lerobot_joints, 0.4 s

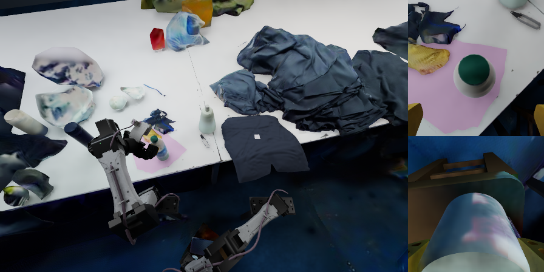R joints 125 169 117 -38 1 -15, -269 112 -229, 1 0 -100, 65 76 1, 70. L joints 28 60 67 -76 32 52, 219 302 234, 51 -31 -80, -49 -87 2, 93. Camera -122 35 905, 49 2 -87, 1 -100 -2
{"right_j1.pos": 124.5, "right_j2.pos": 169.1, "right_j3.pos": 116.8, "right_j4.pos": -38.0, "right_j5.pos": 1.0, "right_j6.pos": -14.8, "right_grip.pos": 74, "left_j1.pos": 28.5, "left_j2.pos": 60.3, "left_j3.pos": 67.3, "left_j4.pos": -76.4, "left_j5.pos": 31.5, "left_j6.pos": 51.9, "left_grip.pos": 99}

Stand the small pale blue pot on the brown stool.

{"right_j1.pos": 124.5, "right_j2.pos": 171.8, "right_j3.pos": 119.0, "right_j4.pos": -38.5, "right_j5.pos": 0.3, "right_j6.pos": -14.8, "right_grip.pos": 31, "left_j1.pos": 28.5, "left_j2.pos": 60.3, "left_j3.pos": 67.3, "left_j4.pos": -76.4, "left_j5.pos": 31.3, "left_j6.pos": 51.9, "left_grip.pos": 100}
